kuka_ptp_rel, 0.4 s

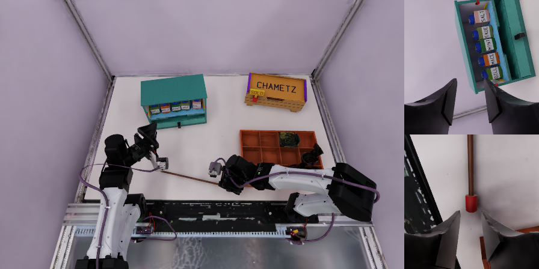R joints 61 75 31 -14 -8 -12, 112 -57 31, 12 54 -84, 97 -24 -1, 35. L joints 3 33 27 -15 43 105, 264 229 235, 72 -64 -26, -19 18 -97, 43. Camera -159 29 954, 49 3 -87, 1 -100 -2

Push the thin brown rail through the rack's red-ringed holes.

R: PTP_REL {A1 0.04, A2 2.35, A3 -1.50, A4 3.90, A5 0.01, A6 -0.01}
R: GRIP(34.5)
L: GRIP(42.9)
